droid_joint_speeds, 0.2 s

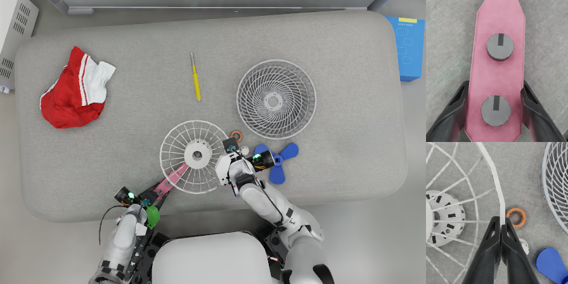R joints -24 -17 34 -24 8 -26 76, 296 -73 143, 67 13 -74, 25 -97 6, 3. L joints 2 30 -26 6 -12 -23 7, 198 126 5, 52 -59 -61, -73 -68 3, 33. Camera 259 -16 1167, 5 -1 -100, -12 -99 1

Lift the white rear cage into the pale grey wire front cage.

[0.09, -0.21, -0.45, 0.01, 0.18, -0.04, -0.03, 1.00, 0.00, 0.00, 0.00, 0.00, 0.00, 0.00, 0.00, 0.43]
